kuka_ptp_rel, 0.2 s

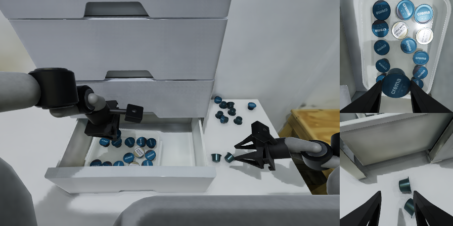R joints 22 128 -8 -143 49 -25 -17, 344 -159 119, 24 77 -59, 96 -26 5, 40. L joints -77 81 -89 -129 9 33 -46, 376 228 182, 14 -10 -98, -99 0 -14, 36. Torso joints 580. Base. Camera 64 61 589, 70 0 -72, 0 -100 0

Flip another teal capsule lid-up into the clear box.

R: PTP_REL {A1 0.50, A2 1.32, A3 5.28, A4 -2.96, A5 -2.21, A6 8.77, A7 5.04}
R: GRIP(41.0)
L: PTP_REL {A1 2.48, A2 -3.05, A3 -0.58, A4 2.77, A5 -1.65, A6 1.39, A7 1.51}
L: GRIP(33.0)
